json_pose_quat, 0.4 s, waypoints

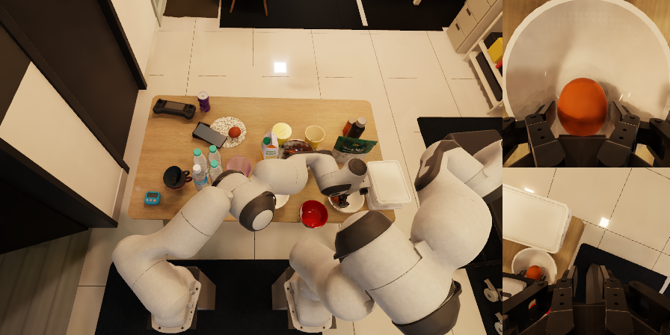R 242 -635 364, 1 -1 -100, -93 -37 0, 26. L 379 -427 39, 5 -8 -100, -99 -11 -4, 63. Camera -97 -11 1257, 45 -2 -89, 0 -100 2
{"right": {"position": [0.242, -0.635, 0.364], "rotation": [0.001, 0.828, -0.560, 0.004], "gripper": 0.026}, "left": {"position": [0.379, -0.427, 0.039], "rotation": [0.015, 0.742, -0.668, 0.046], "gripper": 0.063}}

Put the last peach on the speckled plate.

{"right": {"rotation": [0.001, 0.829, -0.560, 0.005]}, "left": {"position": [0.380, -0.429, 0.039], "rotation": [0.014, 0.742, -0.668, 0.046], "gripper": 0.011}}
